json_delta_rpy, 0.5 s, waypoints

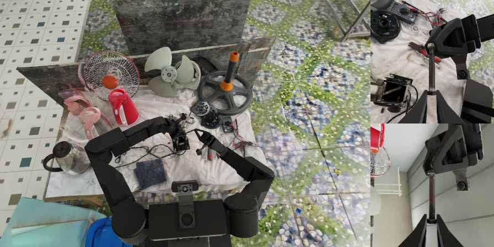R 482 -82 265, 45 74 51, -57 -21 80, 12. L 463 -12 273, 2 -68 -73, -90 -34 28, 11. Camera -92 1 1385, 49 -2 -87, -6 -100 -1

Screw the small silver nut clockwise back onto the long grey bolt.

{"right": {"position": {"x": -6.2, "y": -0.5, "z": -1.9}, "rotation": {"roll": -5.9, "pitch": 15.5, "yaw": -0.6}, "grip": 0.00}, "left": {"position": {"x": -2.2, "y": 0.0, "z": -3.6}, "rotation": {"roll": 0.1, "pitch": 0.4, "yaw": -0.2}, "grip": 0.00}}
